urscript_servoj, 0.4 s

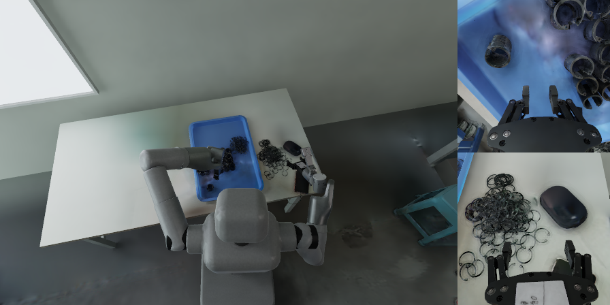R joints -8 23 20 -115 4 54 37, 459 -333 111, 78 21 -59, 25 -97 -1, 70. L joints -113 21 133 -98 128 -37 44, 388 102 86, 0 1 -100, 97 -25 0, 26. Camera -148 35 1336, 48 0 -88, -1 -100 -1
servoj([-0.1445, 0.3982, 0.3449, -2.0070, 0.0720, 0.9478, 0.6457]) # right
rq_move(0) # right
servoj([-1.9643, 0.3624, 2.3212, -1.7096, 2.2410, -0.6440, 0.7622]) # left
rq_move(159) # left

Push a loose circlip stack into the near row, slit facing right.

servoj([-1.9971, 0.5381, 2.3420, -1.8647, 2.2346, -0.7249, 0.6971]) # left
rq_move(162) # left
